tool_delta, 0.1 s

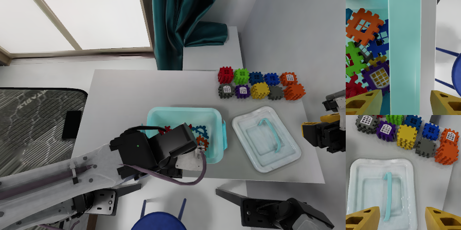R 371 414 133, -7 79 61, 94 -14 30, 44. L 3 520 47, 35 94 1, -5 3 -100, 46. Camera 613, -3 93 36, 100 3 0

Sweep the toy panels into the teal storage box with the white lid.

R500500500500500500501 L505495497502502499504
